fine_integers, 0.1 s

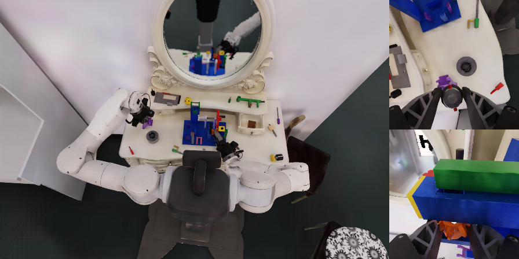R 395 -70 90, 86 50 12, 13 1 -99, 30. L 387 290 230, 19 -10 -98, -94 29 -21, 31. Camera -199 12 1242, 47 2 -88, 6 -100 1
39509,-6965,8952,-13371,7192,-8864,2957,38732,29013,22973,-17996,24461,-2957,3095

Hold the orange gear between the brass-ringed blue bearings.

39518,-6966,8960,-13350,7191,-8868,0,38749,28998,22981,-17987,24461,-2960,0
